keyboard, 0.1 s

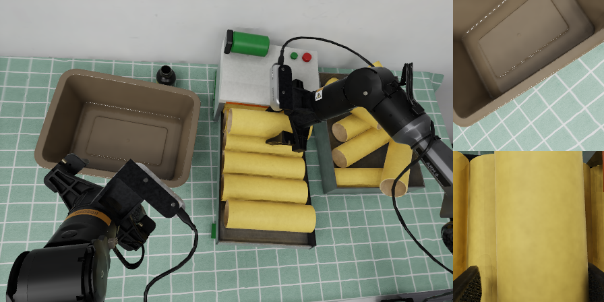R 201 597 272, -44 90 4, 2 -4 100, 64. L -91 499 103, -3 85 53, 74 37 -56, 99. Camera 733, 16 93 33, 99 -17 0

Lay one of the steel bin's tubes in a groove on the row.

R> z5
